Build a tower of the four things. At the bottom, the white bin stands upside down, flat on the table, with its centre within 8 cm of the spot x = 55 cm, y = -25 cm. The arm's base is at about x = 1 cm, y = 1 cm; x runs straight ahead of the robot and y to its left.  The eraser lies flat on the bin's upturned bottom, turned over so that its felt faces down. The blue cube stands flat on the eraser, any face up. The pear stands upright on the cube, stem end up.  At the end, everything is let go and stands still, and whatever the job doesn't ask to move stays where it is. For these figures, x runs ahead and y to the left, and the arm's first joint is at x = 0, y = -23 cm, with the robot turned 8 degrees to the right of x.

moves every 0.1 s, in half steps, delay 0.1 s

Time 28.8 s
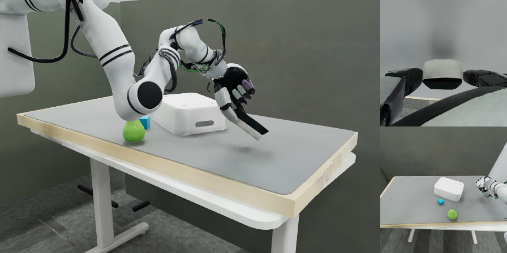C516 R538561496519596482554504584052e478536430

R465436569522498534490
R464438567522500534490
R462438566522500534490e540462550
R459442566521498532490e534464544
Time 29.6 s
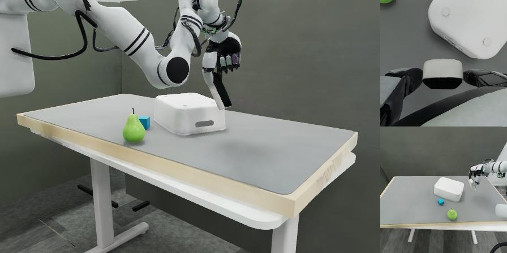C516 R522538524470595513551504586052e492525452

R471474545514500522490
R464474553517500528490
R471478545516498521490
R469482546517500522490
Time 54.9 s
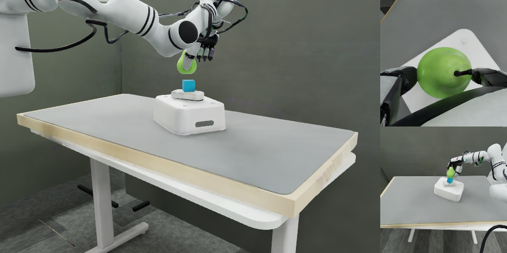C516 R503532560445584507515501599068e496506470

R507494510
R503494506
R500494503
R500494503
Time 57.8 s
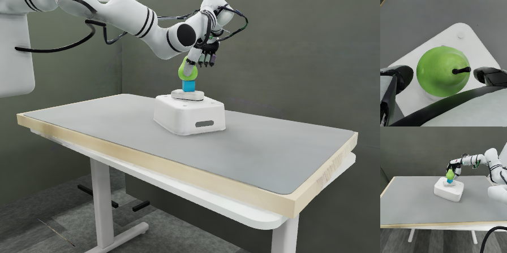C516 R504538562446584509516500599082e495508470

R500500500500500500506
R500500500500500500505
hold
R520456495
R542412492
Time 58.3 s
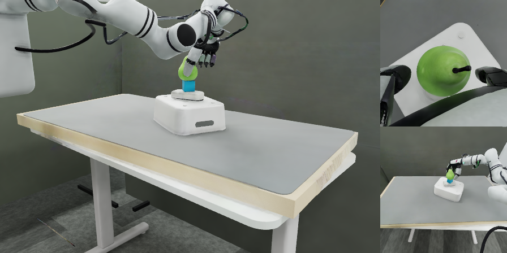C516 R505536561446584507515501599085e496503471

R550382496
R541382495
R537384494
R537380494
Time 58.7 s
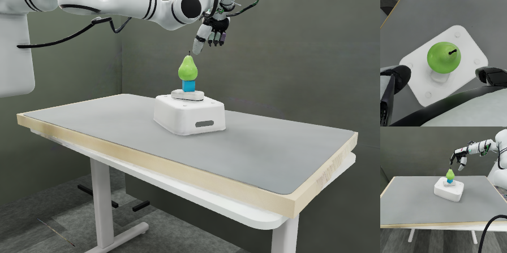C516 R515514560447584508516500599085e498485474

R517422498
R497462500
R496494501
Re501508501
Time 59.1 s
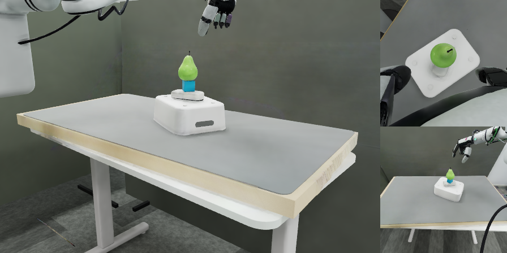C516 R517504560446584510517499599085e497468475

Re501510501
Re501512501
Re501512501
Re501512501
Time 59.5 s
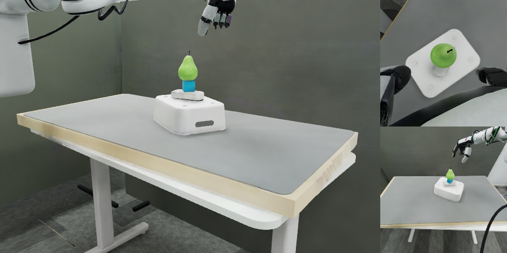C516 R517504560446584509517499599085e497467475

Re503512500
Re503512500
Re503512500
Re503512500
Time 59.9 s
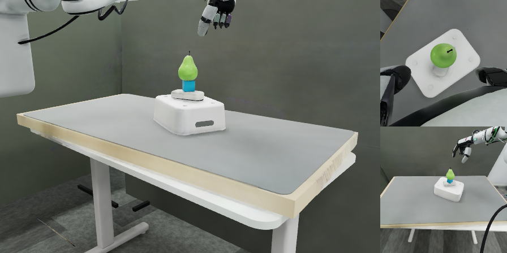C516 R517504560446584509516500599085e497467475

Re503512500
Re503512500
Re503512500
Re503512500
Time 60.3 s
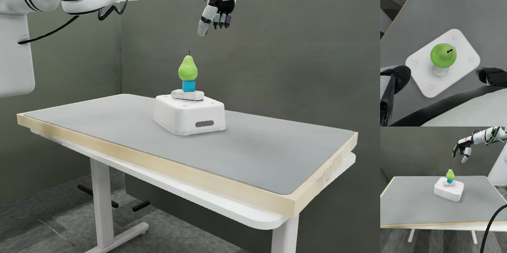C516 R517504560446584509516500599085e497467475

Re503512500
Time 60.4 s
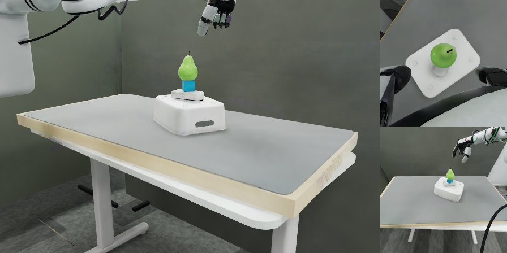C516 R517504560446584509516500599085e497467475

done
